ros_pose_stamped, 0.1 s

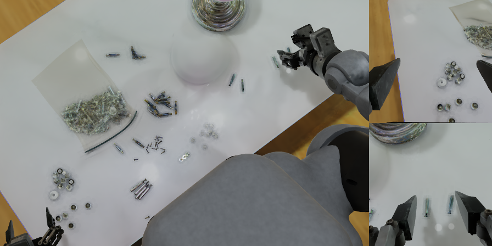R 274 -459 100, 53 -5 -85, -9 -100 0, 51. L 301 329 195, 79 -24 -57, -28 -96 1, 88. Camera 100 16 1420, 13 -10 -99, -59 -80 0
right_pose: {position: {x: 0.2739, y: -0.4590, z: 0.0998}, orientation: {x: 0.959, y: -0.044, z: 0.278, w: 0.014}}
right_gripper: {position: 0.0505}
left_pose: {position: {x: 0.3006, y: 0.3286, z: 0.1948}, orientation: {x: 0.877, y: -0.125, z: 0.459, w: 0.069}}
left_gripper: {position: 0.0882}

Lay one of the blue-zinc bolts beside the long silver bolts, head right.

right_pose: {position: {x: 0.2770, y: -0.4728, z: 0.0856}, orientation: {x: 0.964, y: -0.071, z: 0.255, w: 0.023}}
right_gripper: {position: 0.0500}
